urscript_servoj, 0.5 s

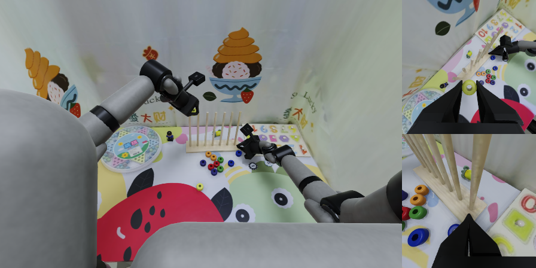R joints -10 12 -11 -65 -8 8 -39, 614 -114 23, 55 58 -61, 72 -69 -1, 0. L joints -35 34 -30 -104 31 65 -22, 597 92 253, 40 -41 -82, -71 -70 1, 28. Torso joints 698. Base. Camera 64 58 682, 69 1 -72, 1 -100 0
servoj([-0.1671, 0.2086, -0.1873, -1.1373, -0.1344, 0.1391, -0.6801]) # right
rq_move(255) # right
servoj([-0.6031, 0.5853, -0.5294, -1.8177, 0.5384, 1.1360, -0.3826]) # left
rq_move(176) # left
set_torso([0.698])
set_base([0.000, 0.000, 0.0000])

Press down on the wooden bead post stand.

servoj([-0.1661, 0.2020, -0.1817, -1.1150, -0.1412, 0.1249, -0.6754]) # right
servoj([-0.6622, 0.5818, -0.5345, -1.6894, 0.4780, 1.0663, -0.4853]) # left
rq_move(255) # left
set_base([0.000, 0.000, 0.0001])
